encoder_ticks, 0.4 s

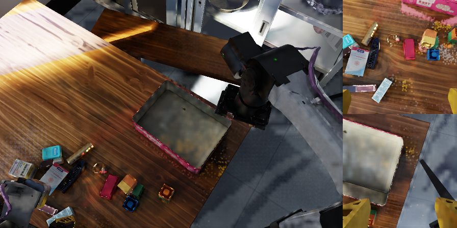R joints 5 89 86 -80 2 45, 290 -209 197, 11 -3 -99, -63 -77 -5, 59. L joints 32 67 63 -77 38 70, 223 251 210, 44 -45 -78, -67 -74 6, 93. Camera 70 39 812, 41 -15 -90, -33 -94 0
2104,3066,3023,1137,2074,2556,59,2414,2813,2766,1177,2480,2845,93

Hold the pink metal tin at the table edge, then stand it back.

2125,3144,2985,1172,2047,2763,51,2452,2874,2691,1102,2582,3204,93
